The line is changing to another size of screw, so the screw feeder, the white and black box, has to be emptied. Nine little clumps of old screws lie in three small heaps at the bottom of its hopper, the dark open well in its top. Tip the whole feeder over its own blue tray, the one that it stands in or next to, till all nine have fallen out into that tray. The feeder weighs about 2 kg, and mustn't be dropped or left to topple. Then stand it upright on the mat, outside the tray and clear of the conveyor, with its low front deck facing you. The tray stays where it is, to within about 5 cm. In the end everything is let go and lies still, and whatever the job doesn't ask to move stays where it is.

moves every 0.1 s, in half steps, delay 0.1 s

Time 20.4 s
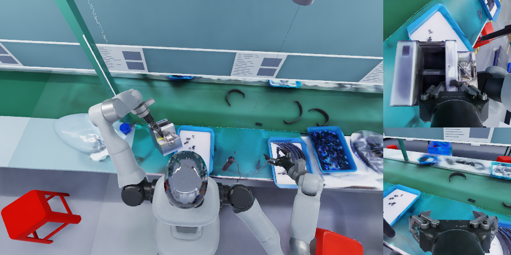C563 R617782357474558577595502530102e603746216 L457799385546579459545440434026e416675355

L484504524506496502490
L486502525506496502490
L485502522506494502490
L485502522506494502490
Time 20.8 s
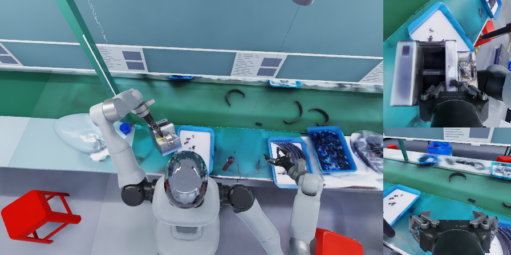C563 R617782357474558577595502530102e603746216 L456800386546579460545440434026e417676355

L486502518504496501490
L491502512
L496502505
hold
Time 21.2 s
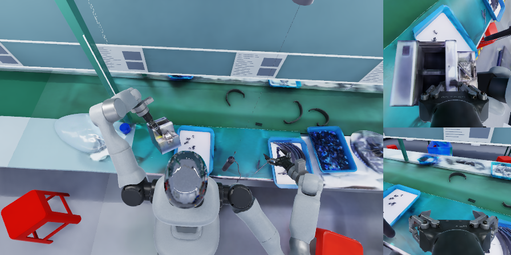C563 R617782357474558577595502530102e603746216 L455800389546580462547442434026e417676355

hold
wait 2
L488516504504514506490
L474532507506530511490
L472536511506536513490
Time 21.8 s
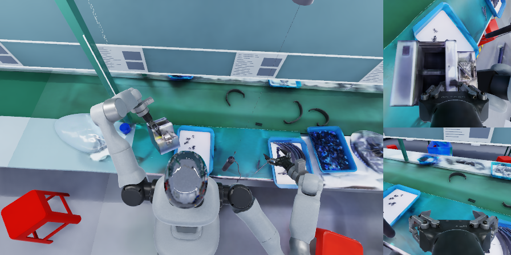C563 R617782357474558577595502530102e603746216 L452803388539583459542445428026e419677357

L482530514505532509490
L489524513506530507490e506522517
L487524510506530507490e496518511
L490522505509526504490
